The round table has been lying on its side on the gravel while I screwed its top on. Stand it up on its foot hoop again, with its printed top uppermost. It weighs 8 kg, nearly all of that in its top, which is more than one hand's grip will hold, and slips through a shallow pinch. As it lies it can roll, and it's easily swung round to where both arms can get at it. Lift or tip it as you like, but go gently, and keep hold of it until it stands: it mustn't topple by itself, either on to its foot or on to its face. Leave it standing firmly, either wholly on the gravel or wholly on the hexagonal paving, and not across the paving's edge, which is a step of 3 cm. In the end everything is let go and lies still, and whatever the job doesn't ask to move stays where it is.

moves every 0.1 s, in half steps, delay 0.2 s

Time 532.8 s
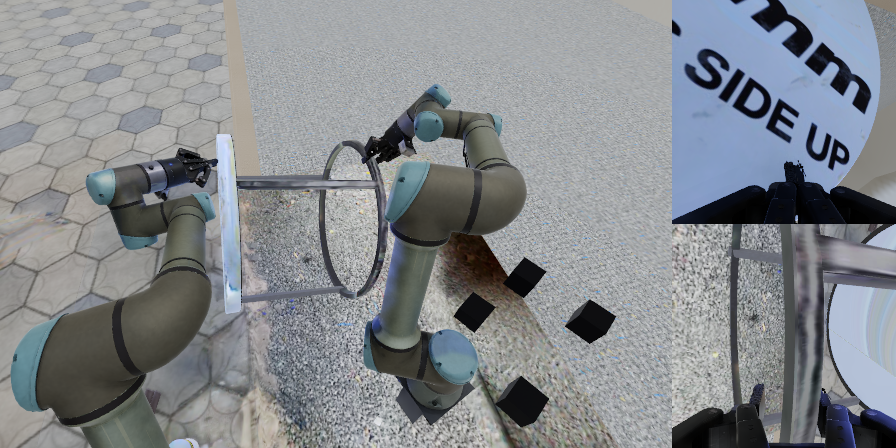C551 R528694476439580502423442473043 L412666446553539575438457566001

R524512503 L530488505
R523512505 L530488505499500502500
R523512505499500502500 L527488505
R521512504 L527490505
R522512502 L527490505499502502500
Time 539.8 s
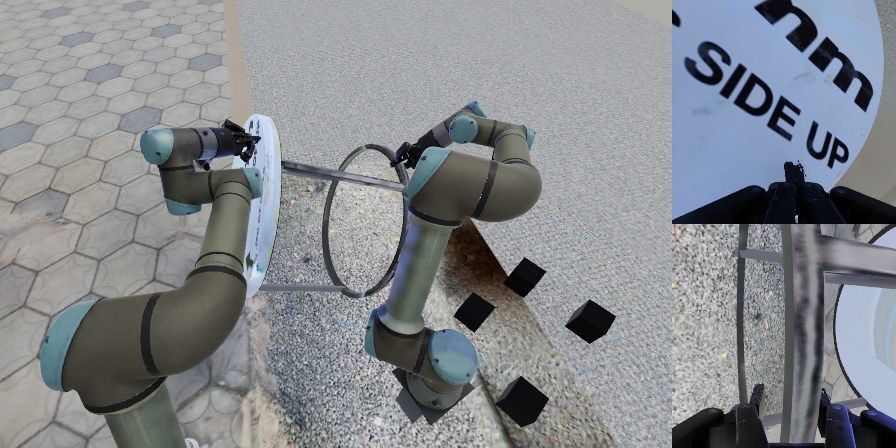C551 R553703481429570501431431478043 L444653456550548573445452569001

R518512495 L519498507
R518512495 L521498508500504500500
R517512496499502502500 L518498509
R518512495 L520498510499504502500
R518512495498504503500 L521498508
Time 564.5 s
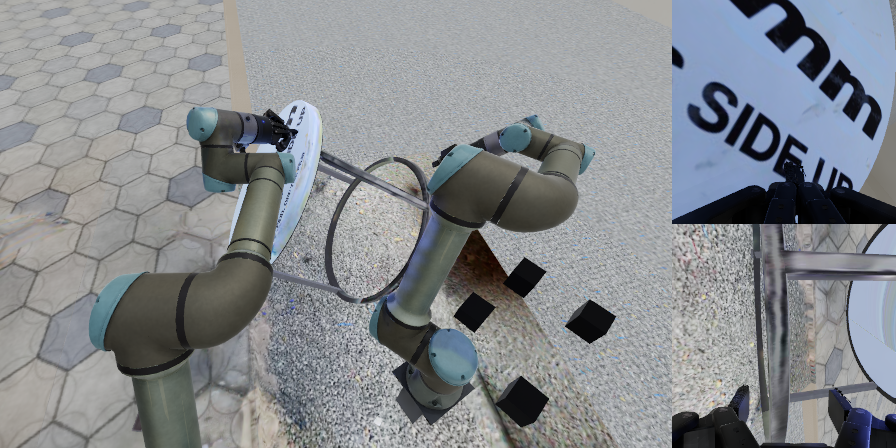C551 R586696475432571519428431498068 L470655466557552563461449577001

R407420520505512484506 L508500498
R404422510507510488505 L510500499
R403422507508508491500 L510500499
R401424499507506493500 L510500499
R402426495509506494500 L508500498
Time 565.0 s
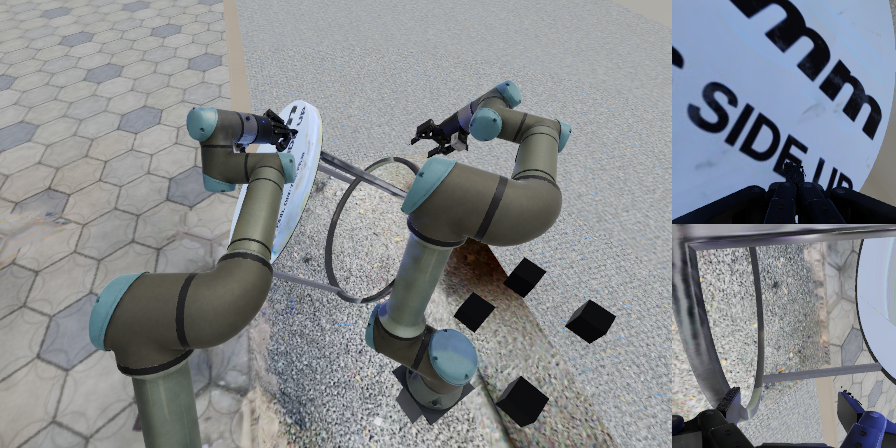C551 R563676479444578528419441502080 L470655466557552563461449577001

R401426487508506495500 L508500498
R401426485509504496500 L510500499
R400428479507502497500 L510500499
R402428476508502498500 L508500498
R402432469507502500500 L508500498
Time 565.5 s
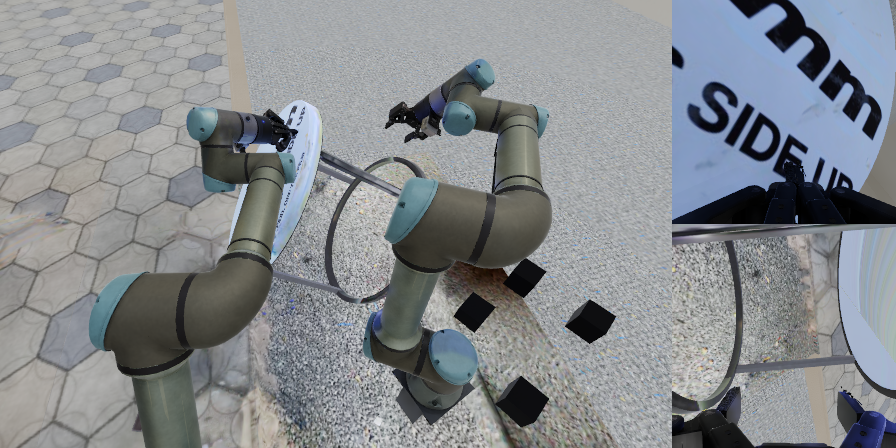C551 R542661476447577534418443501079 L470655466557552563461449577001

R401432466509502501500 L510500499
R427452473 L510500499
R454470483 L508500498
R476484490 L508500498
R474482488503498499500 L510500499
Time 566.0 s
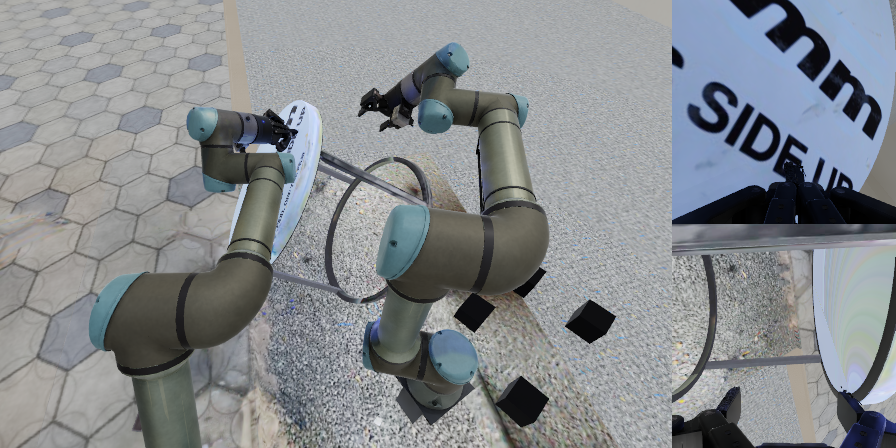C551 R523648470447576538418443500079 L470655466557552563461449577001

R474482488 L510500499
R473482490 L508500498
R473484490502500501500 L508500498
R479484492 L510500499
R478484491 L510500499
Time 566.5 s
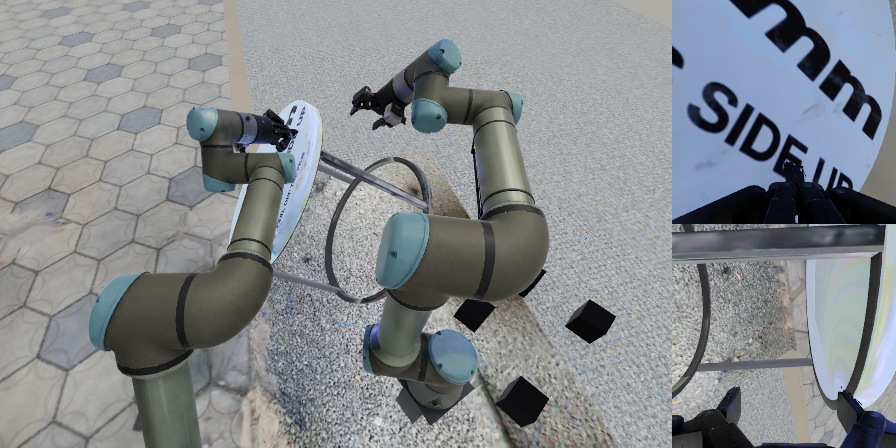C551 R517644467447575539418443498079 L470655466557552563461449577001

R476488490502500501500 L508500498
R474486488 L508500498
R474484488 L510500499
R472486487502500501500 L510500499
R473484490 L508500498
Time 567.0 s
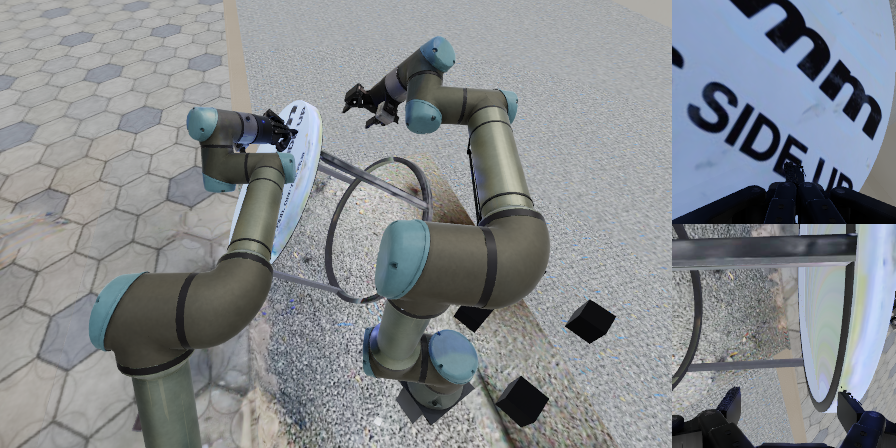C551 R512642465446574539419442498079 L470655466557552563461449577001

R474484488504498500500 L508500498
R478488491 L510500499
R476488490 L510500499
R473492490 L508500498
R471492489502500501500 L508500498
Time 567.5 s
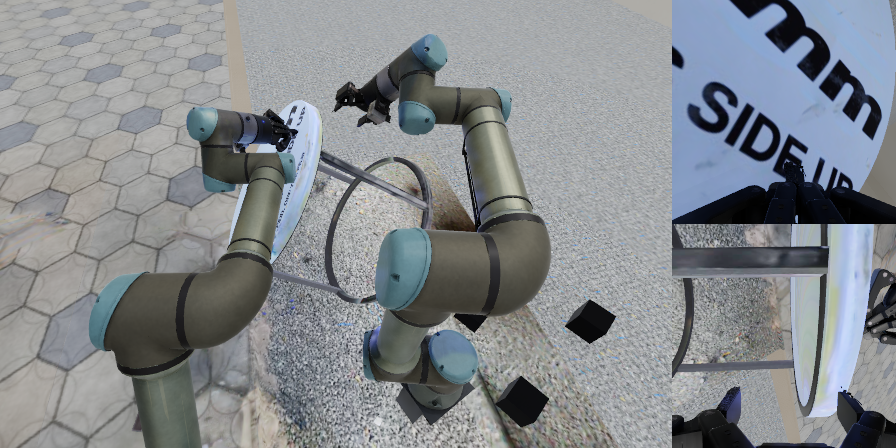C551 R506639462445573540419442496079 L470655466557552563461449577001

R473492490 L510500499
R477492492 L510500499
R477492492502498501500 L510500499
R483492494 L508500498
R483496497 L508500498
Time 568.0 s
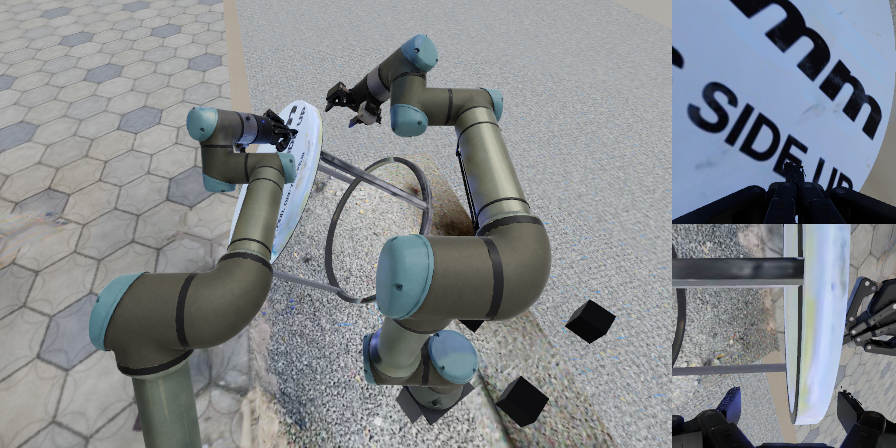C551 R500637460445573541419441496079 L470655466557552563461449577001

R485502498 L510500499
R484504499 L510500499
R487506499 L508500498
R488506500 L508500498
R490506501 L510500499
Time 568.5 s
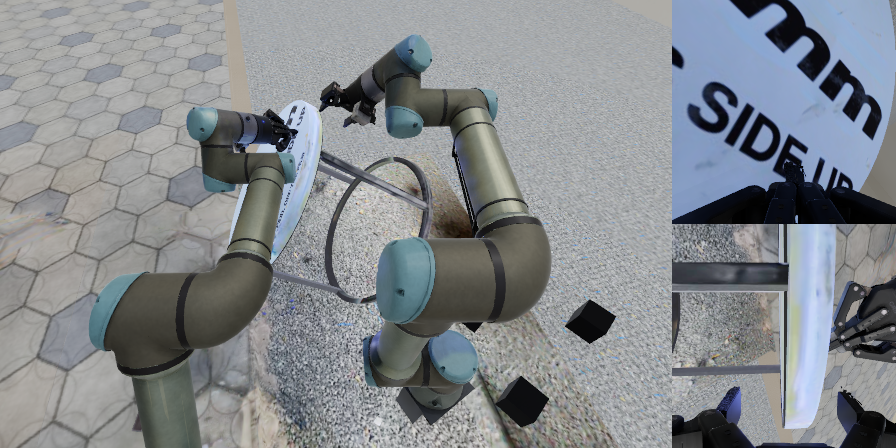C551 R496637458444572541420441494079 L470655466557552563461449577001

R490504501 L510500499
R490504501 L510500499
R490504501 L508500498
R492504502502500501500 L508500498
R496504502 L510500499
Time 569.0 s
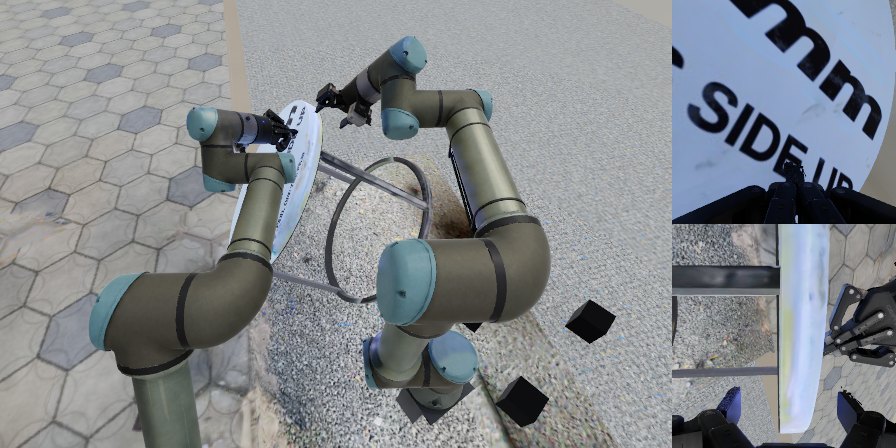C551 R494637458444572541420441494079 L470655466557552563461449577001

R496504502 L510500499
R497502501 L508500498
R496504502 L508500498
R498506503 L510500499
R496504502 L510500499
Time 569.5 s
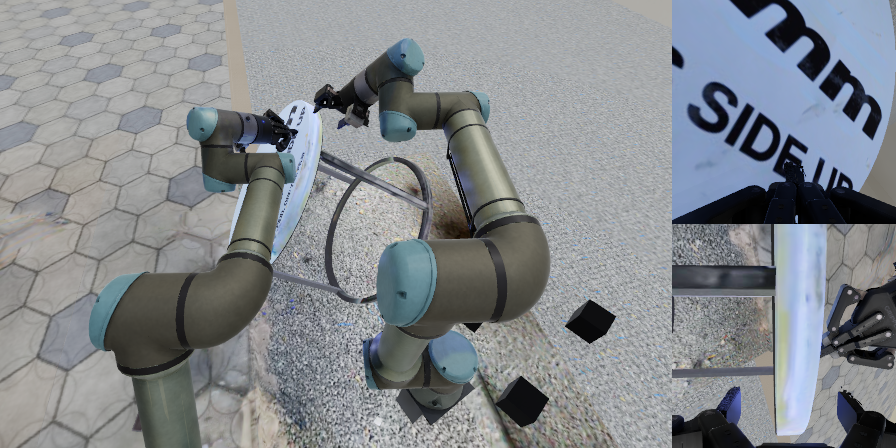C551 R493638458444572541420440494079 L470655466557552563461449577001

R496506502 L508500498
R496506502 L508500498
R497506505 L510500499
R497506505 L510500499
R495506504 L508500498
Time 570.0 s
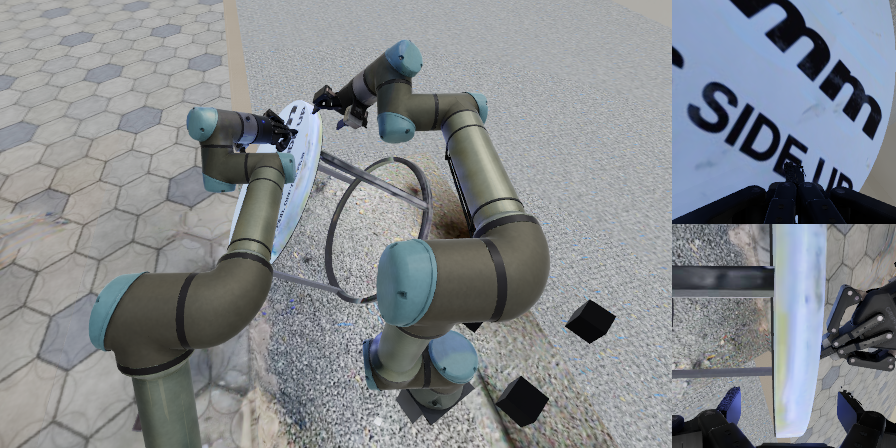C551 R492638458444572541420440494079 L470655466557552563461449577001

R496506502 L508500498
R498506503 L510500499
R501504503 L510500499
L508500498
L508500498
